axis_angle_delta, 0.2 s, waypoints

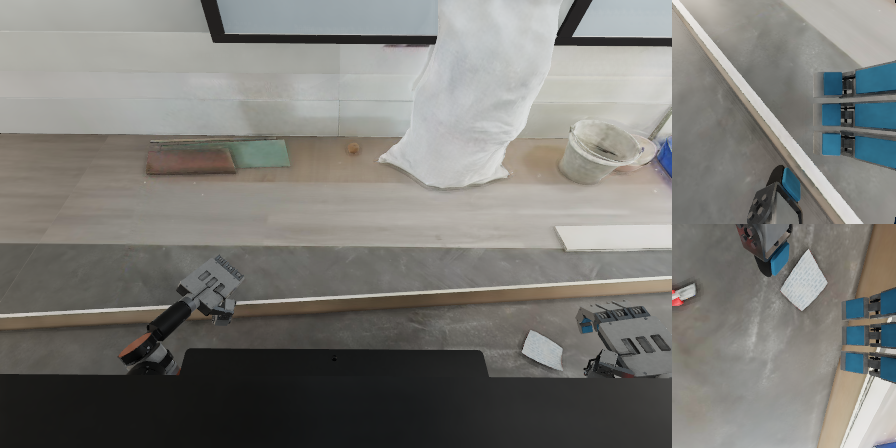R 320 -610 171, -17 -30 -94, -84 55 -2, 82, tips -100 -51 144, -126 -150 145, -99 -167 142, -71 -183 139. L 478 332 72, -11 49 -86, 99 5 -10, 29, tips -100 67 134, -95 108 131, -68 122 129, -40 134 122. Base. Camera 131 -2 953, 59 0 -81, 1 -100 0

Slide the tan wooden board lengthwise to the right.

right position: 0.0 -0.1 0.0; rotation: 0.56 0.19 -0.80 0.3; gripper: 8.6; thumb: 0.0 0.0 0.0; index: 0.1 0.1 0.0; middle: 0.1 0.1 0.0; ring: 0.1 0.1 0.0
left position: -0.3 0.7 5.0; rotation: 0.86 -0.50 0.07 0.7; gripper: 6.3; thumb: -0.1 -0.7 0.4; index: -1.4 2.2 1.0; middle: -1.3 2.2 1.0; ring: -1.1 2.2 1.2
